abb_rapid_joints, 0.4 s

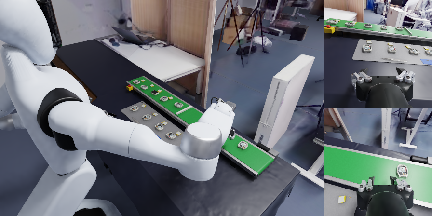R joints 29 33 -78 84 105 -36 12, 655 -315 107, 56 13 -82, 23 -97 0, 50. L joints 105 -71 -36 -128 -30 25 -5, 369 237 34, 84 -15 -52, -6 -98 17, 90. Camera -115 -723 854, 53 62 -58, 76 -65 1
T_ROB_R: MoveAbsJ [28.8,32.8,-77.7,83.8,104.9,-35.7,11.6], vmax, fine, tool0;
T_ROB_R: g_MoveTo 49.9;
T_ROB_L: MoveAbsJ [105.0,-70.6,-36.0,-128.1,-29.6,25.2,-4.8], vmax, fine, tool0;
T_ROB_L: g_MoveTo 89.8;

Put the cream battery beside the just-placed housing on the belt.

T_ROB_R: MoveAbsJ [27.6,30.0,-78.9,103.4,107.2,-31.1,22.8], vmax, fine, tool0;
T_ROB_R: g_MoveTo 47.6;
